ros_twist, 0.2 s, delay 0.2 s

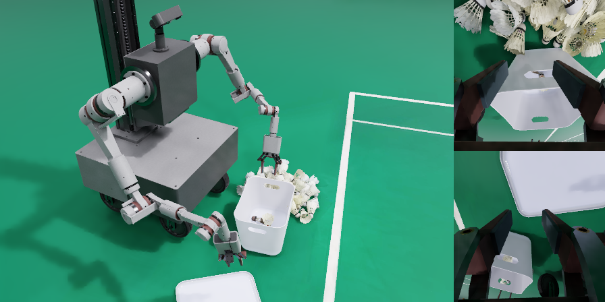R 588 -363 224, 6 28 -96, -89 -42 -18, 40. L 468 248 199, 9 -36 -93, 99 13 5, 59. Base. Camera 1039 -1274 1435, -39 73 -56, 88 47 0

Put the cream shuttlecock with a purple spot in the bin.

right_twist: {linear: {x: 0.000, y: 0.000, z: 0.000}, angular: {x: 0.00, y: 0.00, z: 0.00}}
right_gripper: {position: 0.040}
left_twist: {linear: {x: -0.018, y: -0.001, z: -0.024}, angular: {x: 0.00, y: 0.02, z: 0.00}}
left_gripper: {position: 0.060}
cmd_vel: {linear: {x: 0.000, y: 0.000}, angular: {z: 0.00}}
